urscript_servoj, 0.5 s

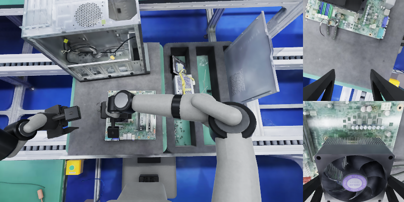R joints -77 12 -88 -97 -20 -8 -67, 372 112 78, 2 1 -100, 1 100 1, 80. L joints -110 86 -115 -116 35 17 -52, 323 265 169, 9 -33 -94, -97 -26 0, 49. Torso joints 672. Base. Camera 260 -38 770, 23 1 -97, 0 -100 -1
servoj([-1.3519, 0.2149, -1.5416, -1.6979, -0.3564, -0.1447, -1.1718]) # right
rq_move(29) # right
servoj([-1.9194, 1.5019, -2.0096, -2.0215, 0.6028, 0.3038, -0.9113]) # left
rq_move(117) # left
set_torso([0.672])
set_base([0.000, 0.000, 0.0000])

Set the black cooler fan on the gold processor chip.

servoj([-1.3517, 0.2145, -1.5425, -1.6980, -0.3571, -0.1435, -1.1690]) # right
rq_move(0) # right
rq_move(114) # left
set_base([0.000, 0.000, -0.0002])
